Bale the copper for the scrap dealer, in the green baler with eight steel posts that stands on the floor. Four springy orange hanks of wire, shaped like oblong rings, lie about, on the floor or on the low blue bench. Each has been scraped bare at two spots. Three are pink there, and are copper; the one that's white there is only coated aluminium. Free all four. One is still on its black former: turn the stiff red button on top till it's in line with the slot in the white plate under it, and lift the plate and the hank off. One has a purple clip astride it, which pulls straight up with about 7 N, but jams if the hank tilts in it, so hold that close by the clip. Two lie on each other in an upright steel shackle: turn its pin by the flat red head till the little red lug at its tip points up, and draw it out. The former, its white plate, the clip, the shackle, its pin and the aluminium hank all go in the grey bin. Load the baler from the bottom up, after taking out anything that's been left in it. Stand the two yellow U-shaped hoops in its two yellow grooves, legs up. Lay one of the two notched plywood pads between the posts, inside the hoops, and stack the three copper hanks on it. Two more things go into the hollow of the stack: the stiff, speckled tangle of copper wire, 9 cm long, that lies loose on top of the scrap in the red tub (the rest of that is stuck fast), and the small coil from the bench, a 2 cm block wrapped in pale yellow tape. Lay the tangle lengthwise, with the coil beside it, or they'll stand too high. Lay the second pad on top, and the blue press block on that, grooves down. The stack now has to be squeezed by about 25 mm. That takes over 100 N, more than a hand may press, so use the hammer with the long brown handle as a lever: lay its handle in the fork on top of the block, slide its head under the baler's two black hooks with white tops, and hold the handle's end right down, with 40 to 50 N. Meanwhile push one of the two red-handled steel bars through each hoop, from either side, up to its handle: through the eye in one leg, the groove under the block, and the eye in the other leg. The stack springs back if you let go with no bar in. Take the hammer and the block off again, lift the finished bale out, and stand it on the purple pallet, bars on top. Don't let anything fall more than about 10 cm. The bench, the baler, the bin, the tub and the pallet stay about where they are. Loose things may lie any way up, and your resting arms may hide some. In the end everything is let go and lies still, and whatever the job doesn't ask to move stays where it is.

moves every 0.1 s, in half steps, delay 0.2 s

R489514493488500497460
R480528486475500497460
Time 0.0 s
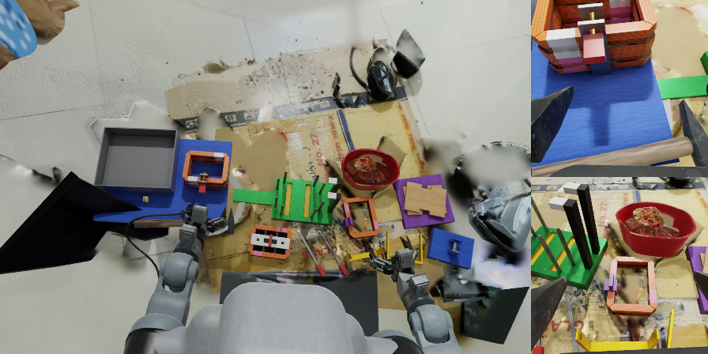C570 R595815309485555582598497521102e609730170 L461823342517559579598499479102e430765194

R462534482465500496460
R455544477457502493460
R447544478457500493464
R447546480457500493477e572518596
R451546482457500493491e637468665
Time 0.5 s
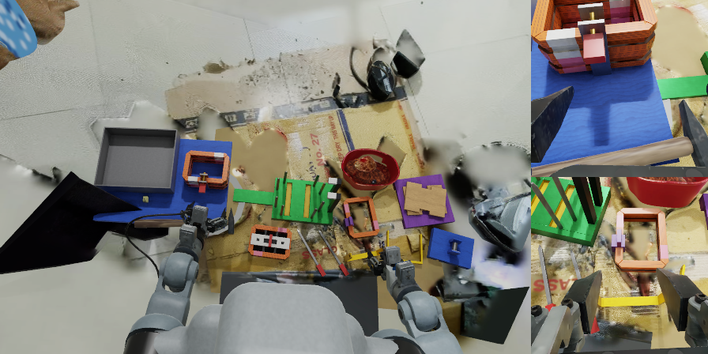C570 R589826303490578561598498519041e614732178 L461823342517559579598499479102e430765194

R457546477457496491500
R473540479465496492500
R483526490477496495500e540482612
R494512497490498497500e519488560
R500504502
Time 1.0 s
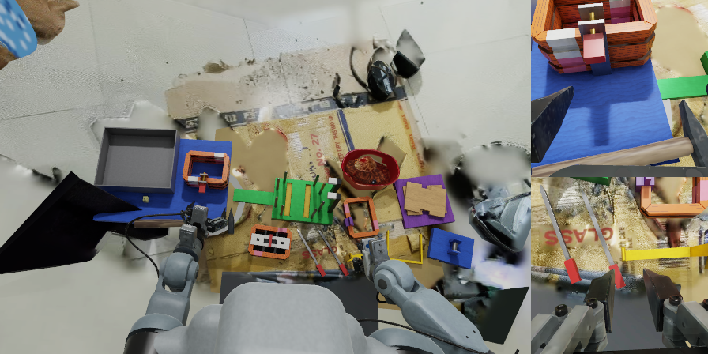C570 R579836298494595531598500518025e635730209 L461823342517559579598499479102e430765194

hold
hold
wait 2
R498520504
R499540510
R499556510
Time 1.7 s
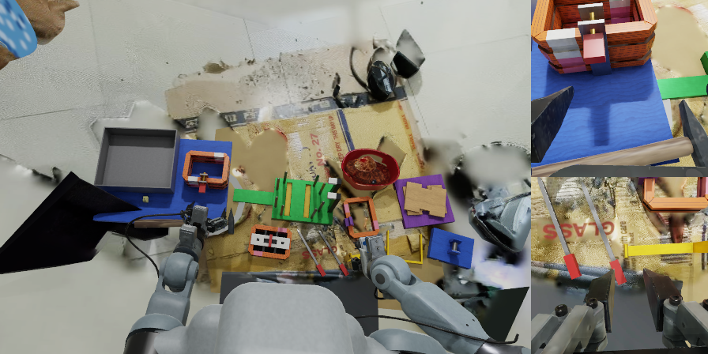C570 R578838298495596527598500519025e637729217 L461823342517559579598499479102e430765194

R500562514e492526535
R499556510e497516541
R505546509
R503530508
R500520504e503498528
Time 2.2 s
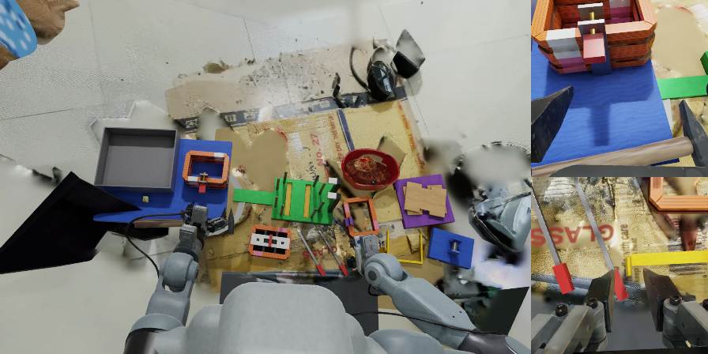C570 R577851301495596527598500519025e634736222 L461823342517559579598499479102e430765194

R500514504e508490533
R504512503
R502506502500500498475
R500502500500500498475
R500500500500498500485
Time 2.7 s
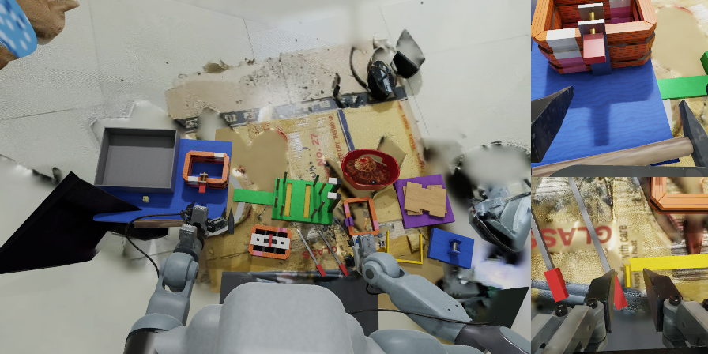C570 R577855302495596527598500519020e634736226 L461823342517559579598499479102e430765194

R500500500500500500495
R502500500500500500495
R502500500500500500495
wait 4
R502488500
R502476500
R498462502
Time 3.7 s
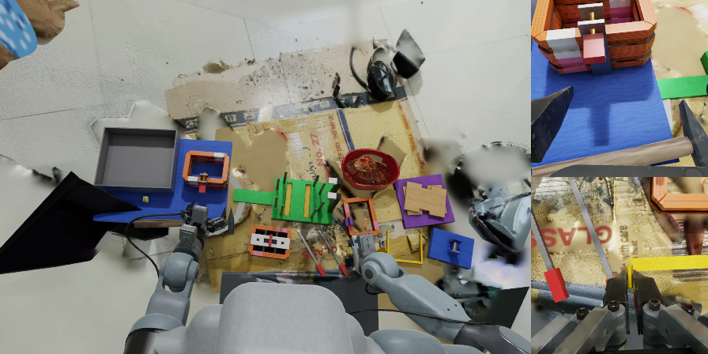C570 R577856302495596527598499519006e634737227 L461823342517559579598499479102e430765194

R496456502e520462520
R469432494502492502495e525452523
R444412489502482502495
R400418474503472508495
R381430468505466509495
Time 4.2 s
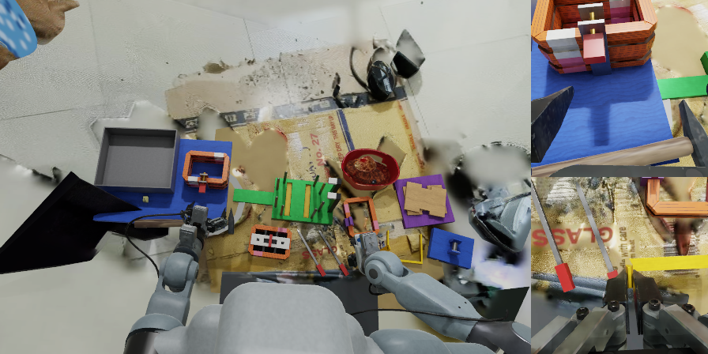C570 R575844301495596527598499522006e638729229 L461823342517559579598499479102e430765194

R371436465505460509495
R370434475505458509495e497500561
R375434495505452511495e502470619
R381432514507446511495
R407442545509444509495
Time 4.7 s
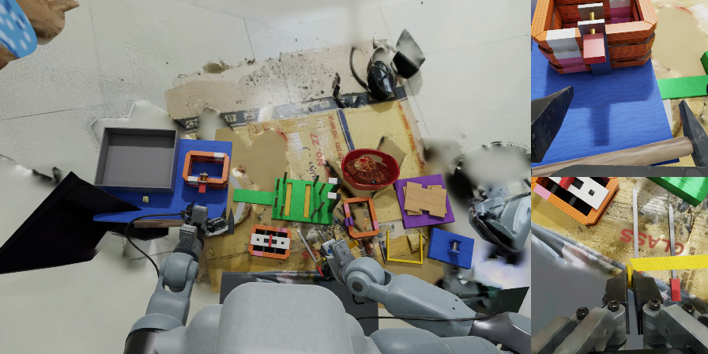C570 R547827293479595525585505553006e638726238 L461823342517559579598499479102e430765194

R423450564507442509495e477418646
R462464603509444507495
R479474625511446507495
R509488640509456505495
R519496643507462505495e461448577
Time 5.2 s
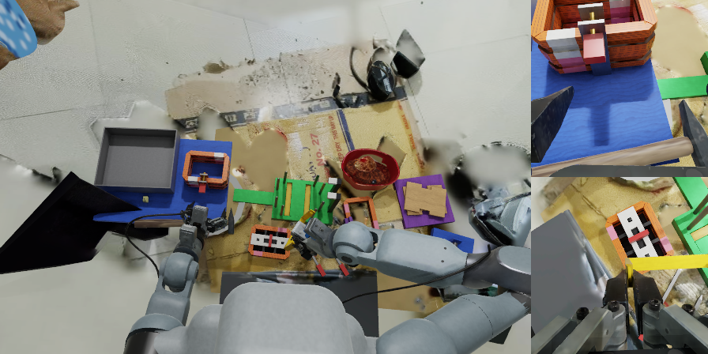C570 R525814308458590513545508589006e634712271 L461823342517559579598499479102e430765194

R533514645506466503495e453460576
R535524641506468503495
R529552591504484500495
R522572548504496498495
R508582503
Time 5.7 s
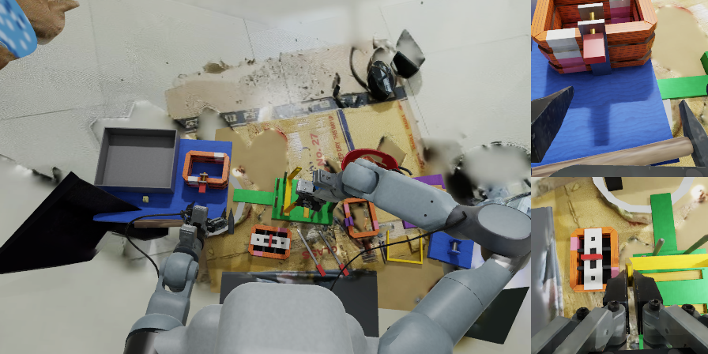C570 R529816340450586502512505599006e623704288 L461823342517559579598499479102e430765194

R504580500
R502576500e478554503
R502576500e478556501
R498564500
R496554502
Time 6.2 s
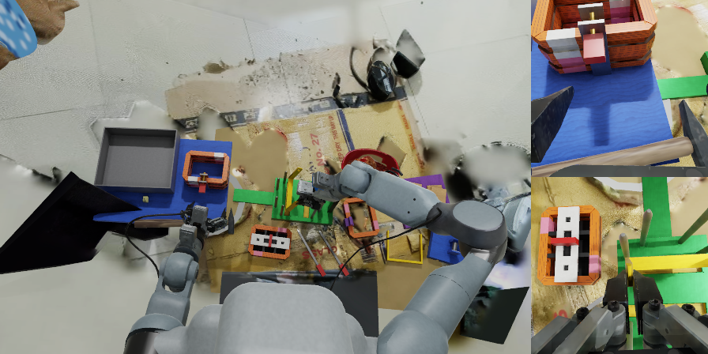C570 R531835343450587501510504599006e617714292 L461823342517559579598499479102e430765194

R498530504
R500510502
hold
hold
hold
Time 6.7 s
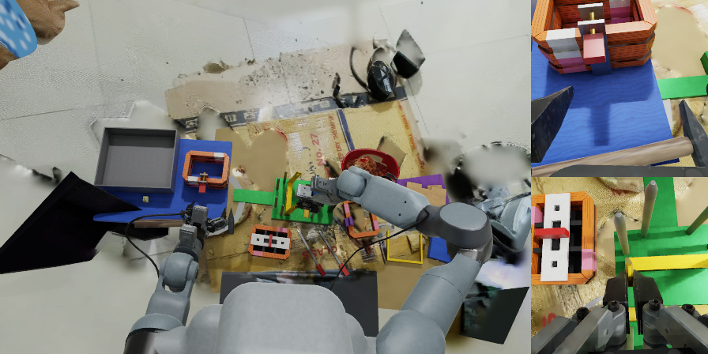C570 R531844343450587501511504599006e614720293 L461823342517559579598499479102e430765194

R494510499
R494520499
R498522496
R502516498
R502510500
R500506502
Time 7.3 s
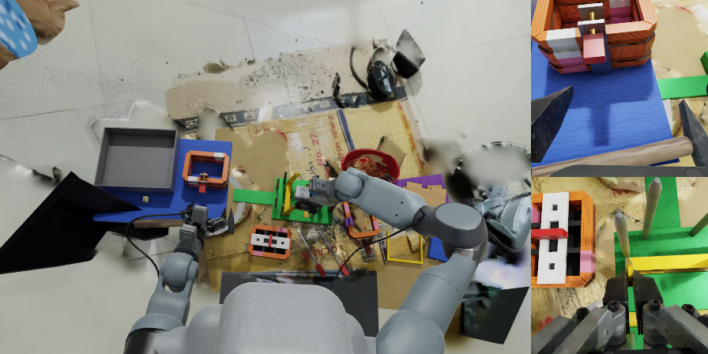C570 R530847343450587501510504599006e612722293 L461823342517559579598499479102e430765194

R501504506
R501502510
R503504508
R503506506506500499495
R502510504510502499495
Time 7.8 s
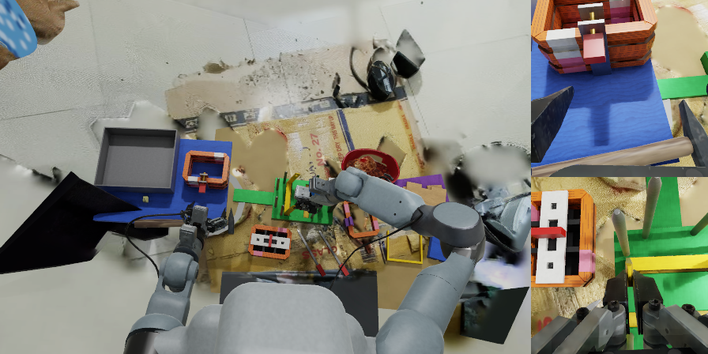C570 R530848343450587500509505599006e611723294 L461823342517559579598499479102e430765194

R502512502510502499495
R508508503508502497495
R517506504
R504506503500500486495
R494508503499500474495
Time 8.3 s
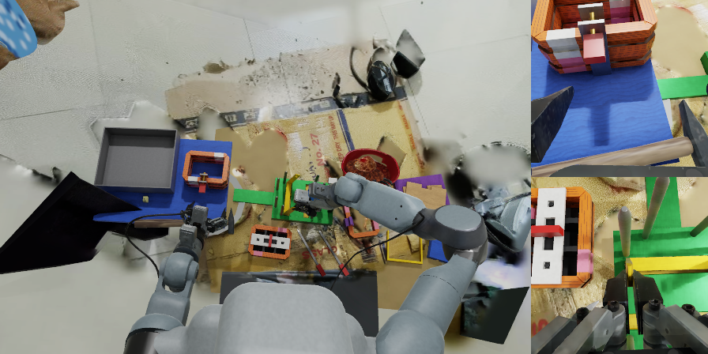C570 R529849342450586504509501600006e613723292 L461823342517559579598499479102e430765194

R480510502498500468495
R478514501498500468495
R488516501500500482495
R500518500501500494495
R500500500500500500495
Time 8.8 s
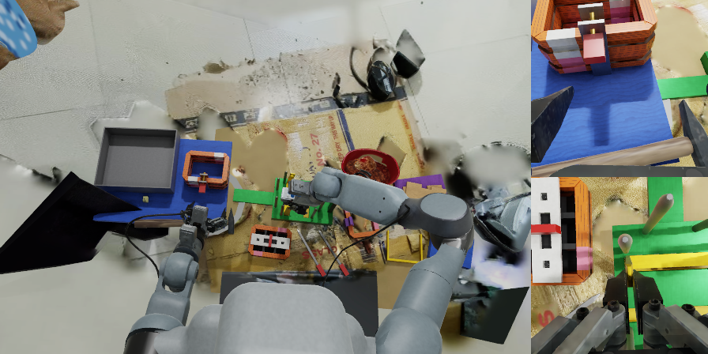C570 R526848343468595502510501599006e605721299 L461823342517559579598499479102e430765194

R500500500
R512508503
R512506499
R508502499
R504502500
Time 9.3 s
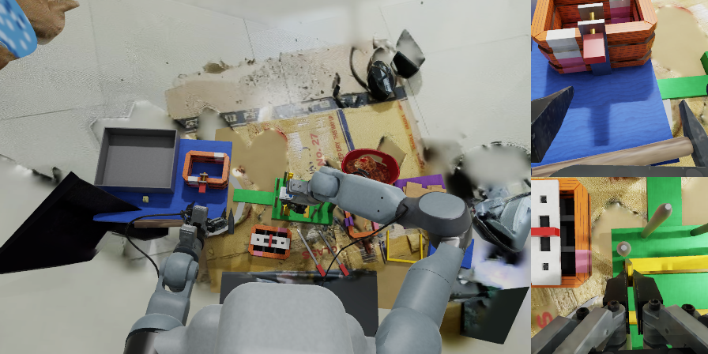C570 R525848343469595503509500600006e604721300 L461823342517559579598499479102e430765194

R504502500
R504486500
R504470500
R510474501498502514495
R516488500496502531495
R532504500495504529495
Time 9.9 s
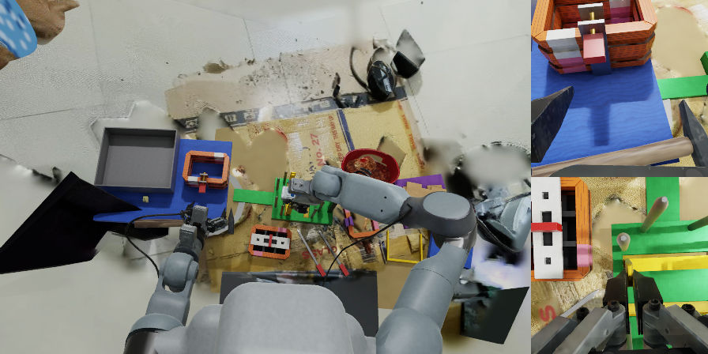C570 R526845343467594502509501600006e607719299 L461823342517559579598499479102e430765194

R526504501497504525495
R510500503498502514495
R506502503
R496498502
R494496501
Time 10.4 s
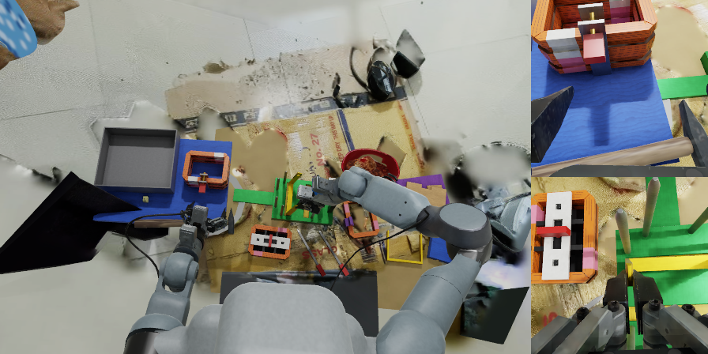C570 R531845342450586501510505599006e614721293 L461823342517559579598499479102e430765194

R494498501
R494498501
R496498500
R496498500
R496498500
R496498500
R496498500
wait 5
R496508498
R494516499502500500495
R496518498
R502516500
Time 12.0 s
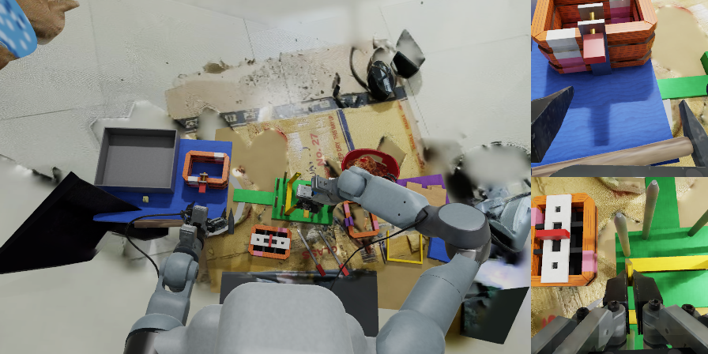C570 R530845343449586501510505599006e613721293 L461823342517559579598499479102e430765194

R504510502
R504506502
R503502508
R503502512
R503504508502500500495
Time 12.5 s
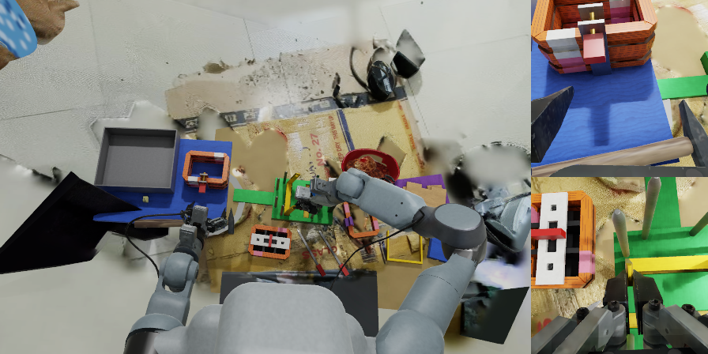C570 R530848343449586501510505599006e612723293 L461823342517559579598499479102e430765194

R503506506506502499495
R504510503510502499495
R504512502512500499495
R510508503508500497495
R517504504
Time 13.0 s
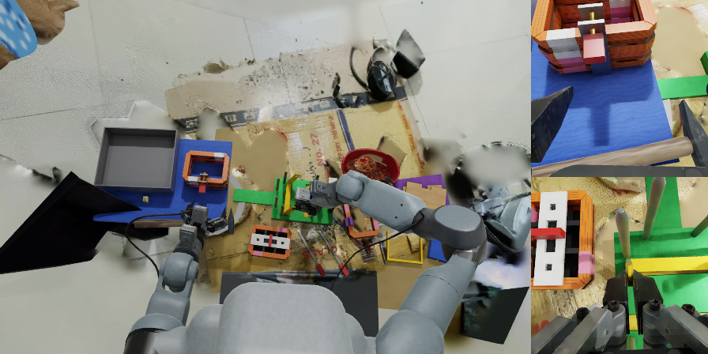C570 R529849342448586503510502599006e612723293 L461823342517559579598499479102e430765194

R506506503500502486495
R494508503499502472495
R484510502498500468495
R482514502500498468495
R492516501502498480495
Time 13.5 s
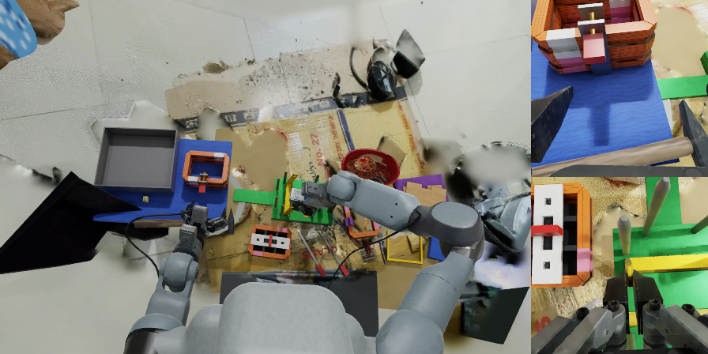C570 R528849342456590504511501599006e611723294 L461823342517559579598499479102e430765194

R504516500501500494495
R500500500500500500495
R500500500
R514502500
R514500500
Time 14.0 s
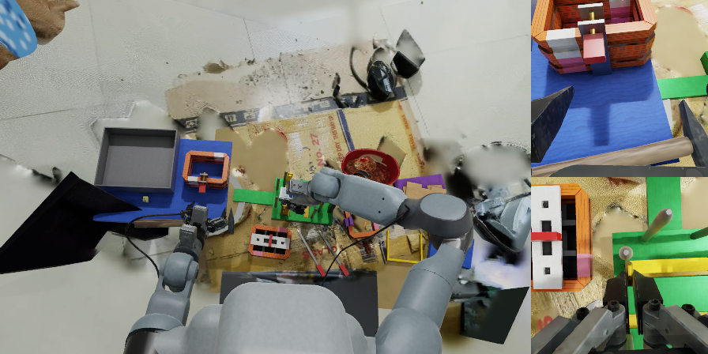C570 R524847343467594503510500600006e605721299 L461823342517559579598499479102e430765194

R510500501
hold
hold
hold
hold
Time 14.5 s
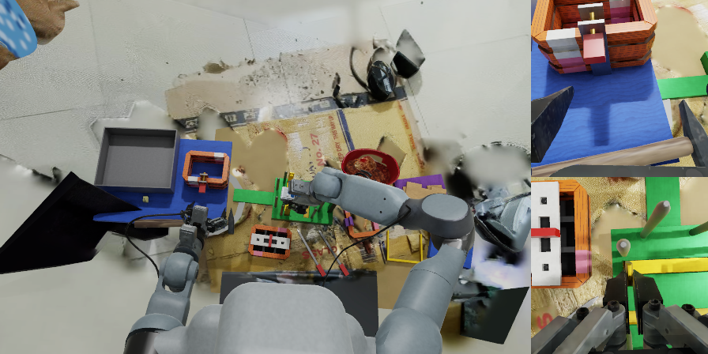C570 R525848343467594503510500600006e606721299 L461823342517559579598499479102e430765194

hold
R502486500
R502470500
R506478501499502510495
R508494501498502520495
R522508499497502525495
R524510499497502527495
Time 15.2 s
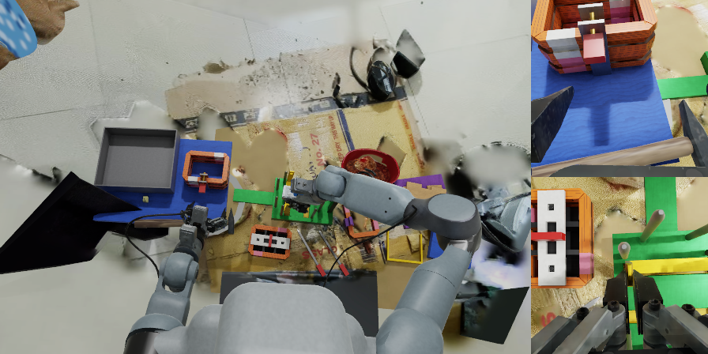C570 R525844343462593503509500600006e609719297 L461823342517559579598499479102e430765194

R523508503498504520495
R516506502498504514495
R506502503499502508495
R504502503
hold
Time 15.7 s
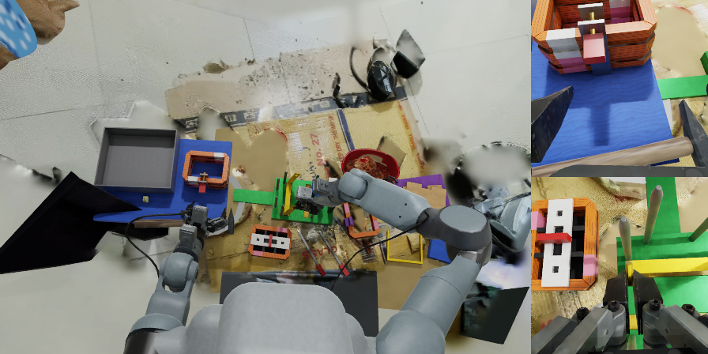C570 R530845342446584502510504599006e614722292 L461823342517559579598499479102e430765194

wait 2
R498504502
R496512502
R496514502
R498514502
R500510502
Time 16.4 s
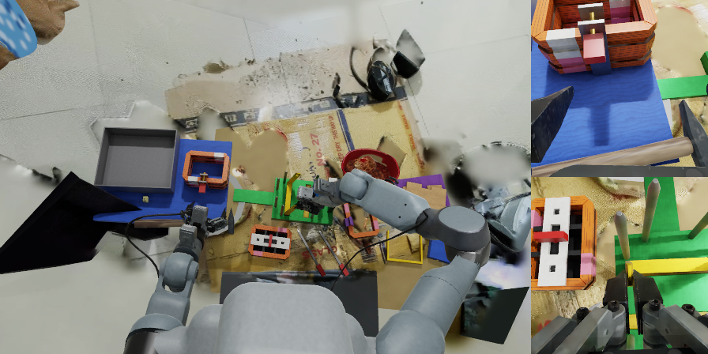C570 R530847343446584502510504599006e614723292 L461823342517559579598499479102e430765194

R500506502
R501502508
R501502512
R499504510
R501506508506500497495
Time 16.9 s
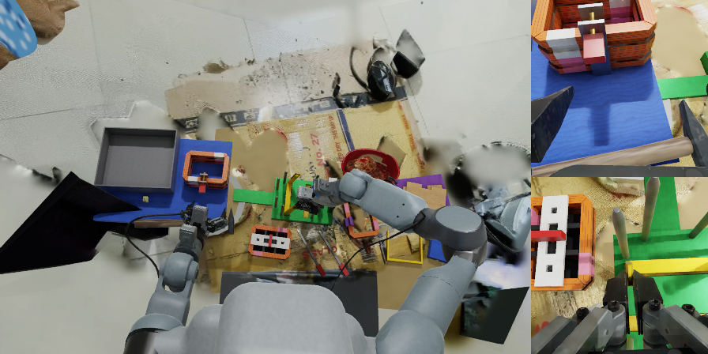C570 R530848343446584502510504599006e613724292 L461823342517559579598499479102e430765194

R501510506510502497495
R500512504512502499495
R509508505508502499495
R517506504
R505508505500502486495
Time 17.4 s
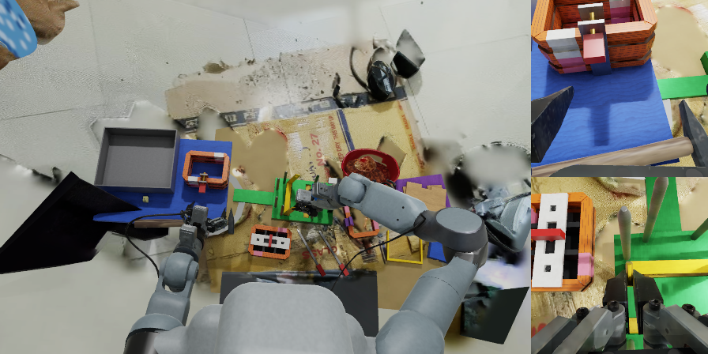C570 R529849342446584504509501600006e613725291 L461823342517559579598499479102e430765194

R493508505499500472495
R480508504498500468495
R478514503500500468495
R488516501502500482495
R500518500501498494495
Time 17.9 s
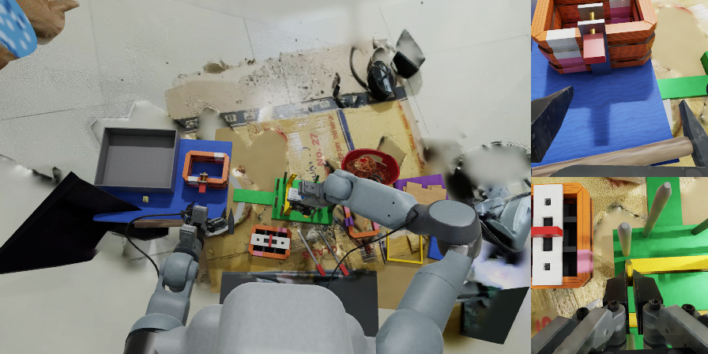C570 R527849342458591503510501599006e610722295 L461823342517559579598499479102e430765194

R500500500500500500495
R500500500
R514498502
R514500502
R508502501
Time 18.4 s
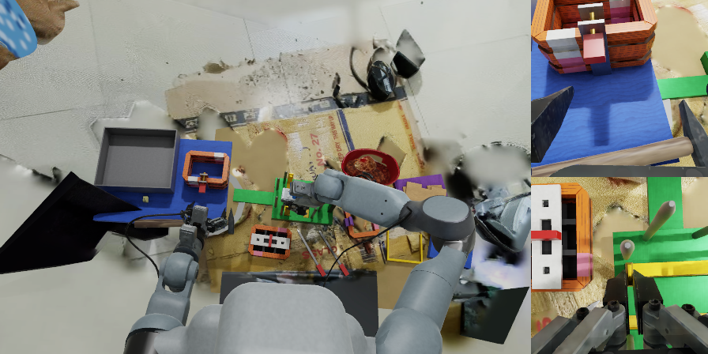C570 R525848343464593504510500600006e606722298 L461823342517559579598499479102e430765194

R504502502
R504502500
R508494501497500510495
R512486503495500525495
R523490507495504525495
R523498505497504523495
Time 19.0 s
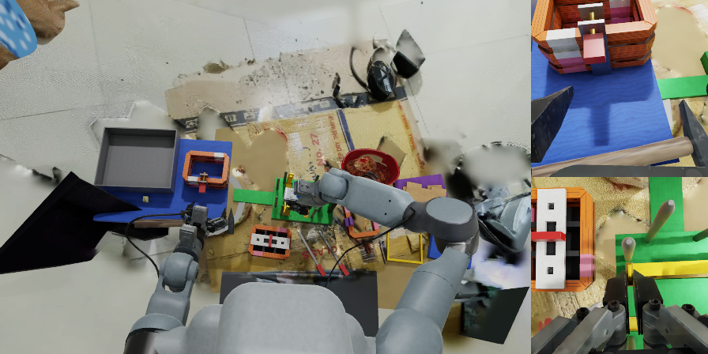C570 R525847342458591502509502600006e608722296 L461823342517559579598499479102e430765194

R514498502497502523495
R514502502497502510495
R509502505
hold
hold
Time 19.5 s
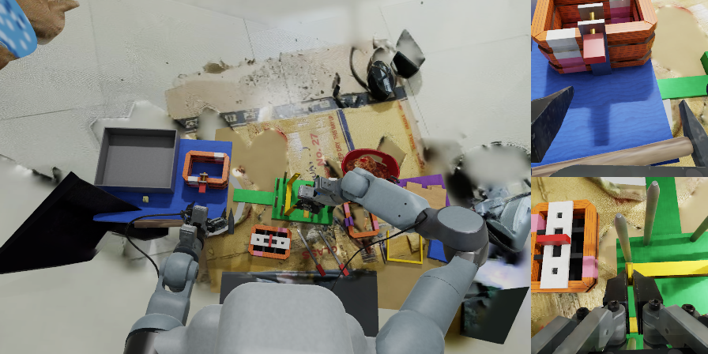C570 R530846343444583500510506599006e613724292 L461823342517559579598499479102e430765194

R498504500
R498508500502502500495
R498510500
R500508496
R502504502
R505502505
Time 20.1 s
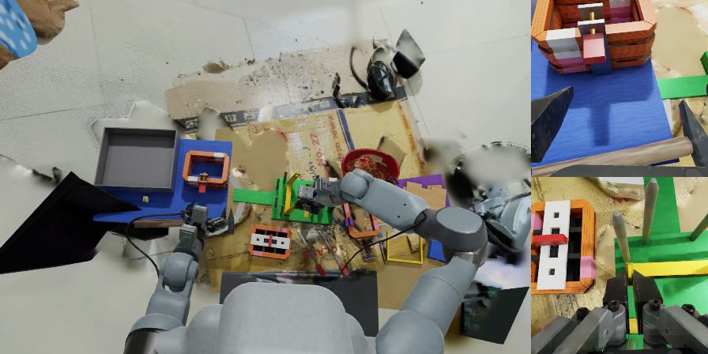C570 R529847343444583501511506599006e613724291 L461823342517559579598499479102e430765194

R507502507
R507502507
R505502505
R505504505
R505506505
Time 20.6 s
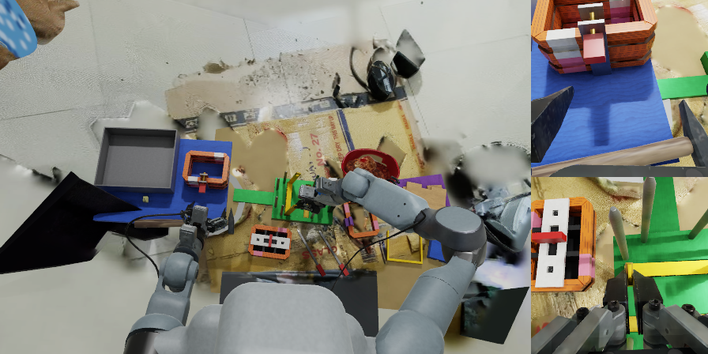C570 R530848344443582501510506599006e613725292 L461823342517559579598499479102e430765194

R505506505
R505504505
R505504505
R505504505
R505502505
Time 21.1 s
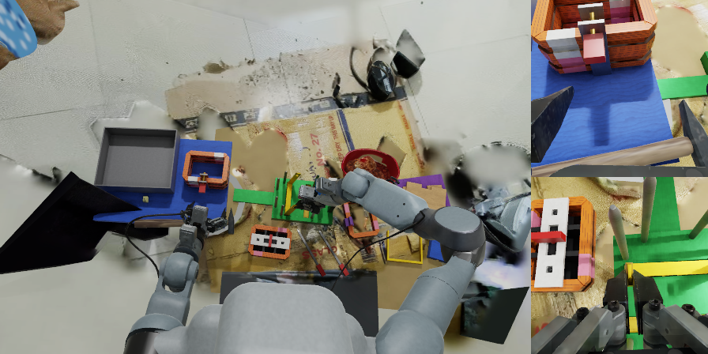C570 R530849344443582501510506599006e612725292 L461823342517559579598499479102e430765194

R507502505
R507502505
R505502505
R505502505
R507502505
R507502505
R505502505
R505502505
R505502505
R499502506501500490495
R493502507500500482495
R489502505500498480495
R490504503502498482495
R490508501504498483495
R492510501507500487495
R496508500505500491495
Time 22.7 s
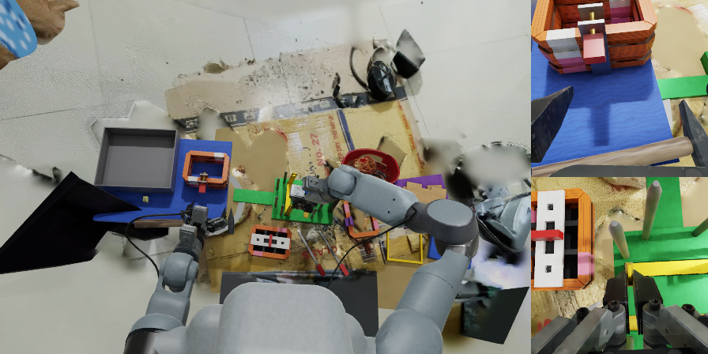C570 R528849344454589499510506599006e608723296 L461823342517559579598499479102e430765194

R496508500505500491495
R494510499507500489495
R496508498507500491495
R500504500
R502504502
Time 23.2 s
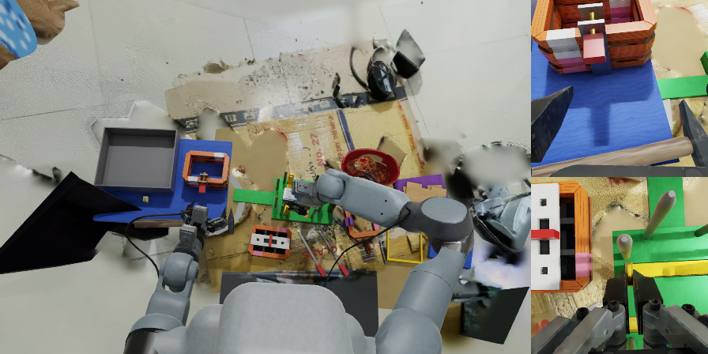C570 R525850343463593503511501599006e606723298 L461823342517559579598499479102e430765194

R504504502
R504504502
R504504502
R504504502
R504504502
R504504502
R504504502
R504504502
R504504502
R504504502
R504504502
R504502502500498498514
R504502502500498498514
R502502500500500498512
R502502496
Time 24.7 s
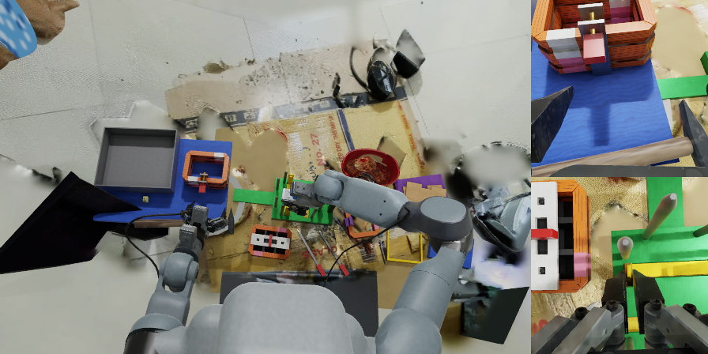C570 R525851343464593504510500599011e606723298 L461823342517559579598499479102e430765194

R500480496
R499458494
R498430496
R496412497
R530420482500498498509
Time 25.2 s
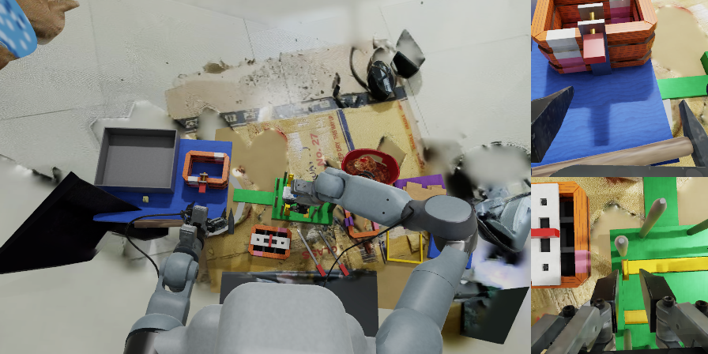C570 R526847343465594504511500599019e607721298 L461823342517559579598499479102e430765194

R566438466499498494509
R602474447499500490507
R612494440499498490500e561452450
R621508435497500488500e556458447
R622512441496500486500
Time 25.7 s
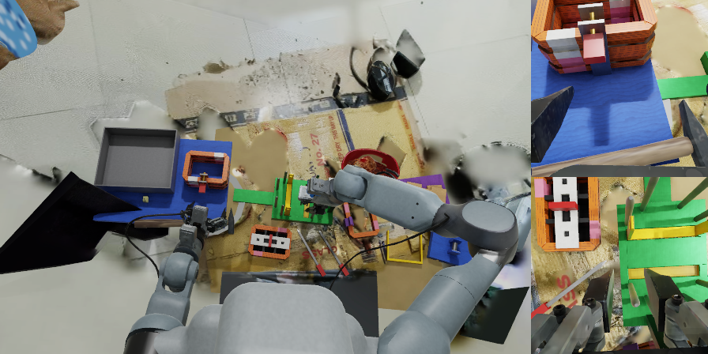C570 R542831337470595505511499599027e621708290 L461823342517559579598499479102e430765194

R620520439497500488500
R618524440497500488500
R620532439497500488500
R616536442497500488500
R618542442497500488500
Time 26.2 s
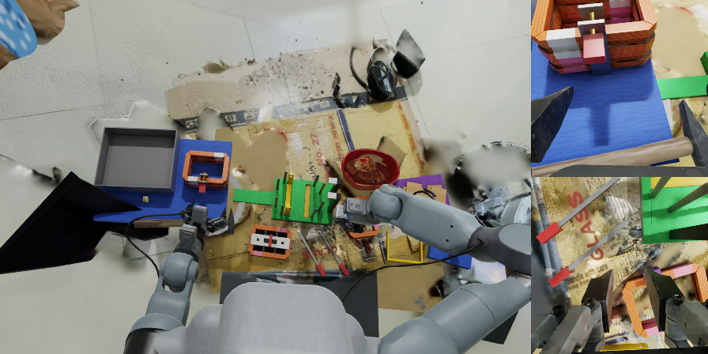C570 R571834325480598503511499599028e633701277 L461823342517559579598499479102e430765194

R618548444497500488500e526510445
R618556444497502488500e520518449
R614558446497504490500
R611560450499502488500
R612564446497500488500
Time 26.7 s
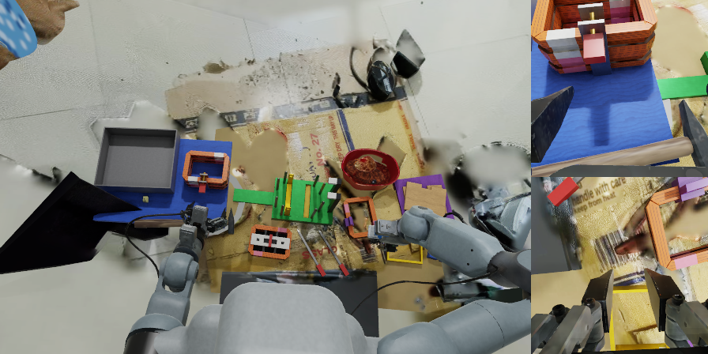C570 R600845312490599502510499599028e639701264 L461823342517559579598499479102e430765194

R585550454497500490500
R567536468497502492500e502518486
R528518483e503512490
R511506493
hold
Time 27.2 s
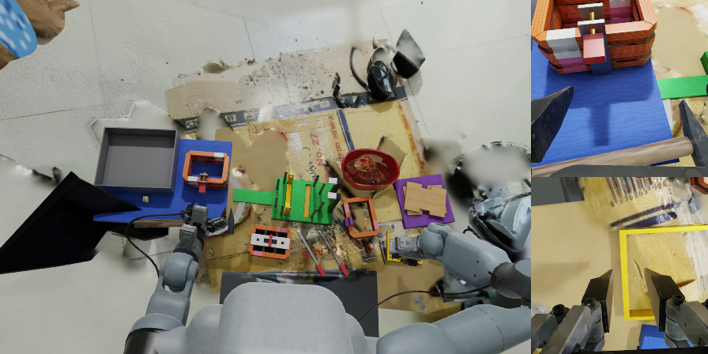C570 R624858302498600501510499599028e640705260 L461823342517559579598499479102e430765194

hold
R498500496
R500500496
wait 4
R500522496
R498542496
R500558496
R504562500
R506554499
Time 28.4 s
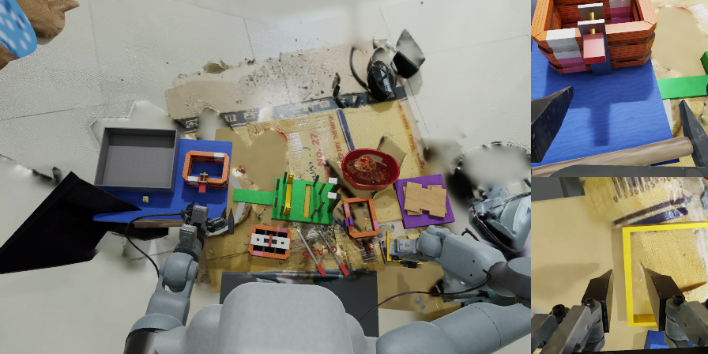C570 R624864301498600501511500599028e639709262 L461823342517559579598499479102e430765194

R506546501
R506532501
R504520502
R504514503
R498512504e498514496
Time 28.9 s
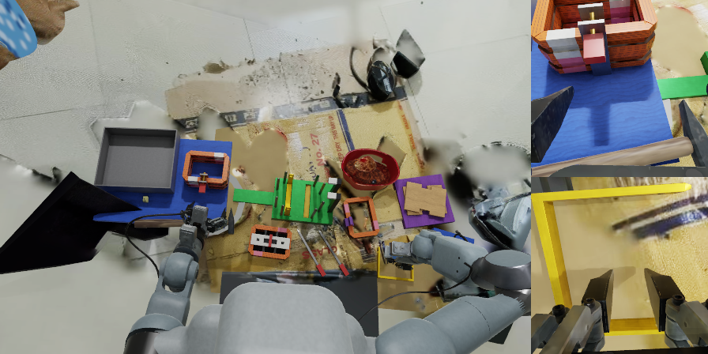C570 R624875301498600500511500599028e634717267 L461823342517559579598499479102e430765194

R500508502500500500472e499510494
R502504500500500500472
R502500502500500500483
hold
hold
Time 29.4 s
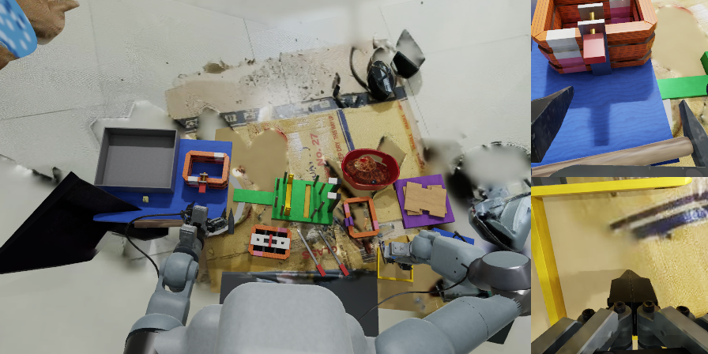C570 R624877301498600500511500599000e634720267 L461823342517559579598499479102e430765194

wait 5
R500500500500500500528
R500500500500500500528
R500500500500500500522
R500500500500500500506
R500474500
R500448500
